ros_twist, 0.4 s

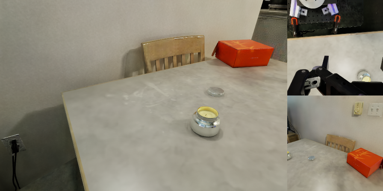R 234 86 456, -13 14 -98, 11 99 13, 88. Camera 262 627 353, 76 -41 -51, -48 -88 -1

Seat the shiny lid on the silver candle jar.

twist: {linear: {x: 0.130, y: 0.007, z: -0.032}, angular: {x: 0.00, y: -0.08, z: 0.13}}
gripper: {position: 0.088}
